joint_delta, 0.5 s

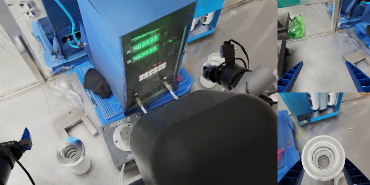R joints 11 -45 -9 -127 160 -65 129, 392 -439 108, 69 -25 -67, -34 -94 0, 70. L joints -8 14 32 -126 -138 -82 -63, 444 321 171, 80 -21 -57, -25 -97 0, 102. Camera 15 81 955, 43 -22 -88, -45 -89 0

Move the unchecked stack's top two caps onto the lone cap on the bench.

R497482479476476473502459
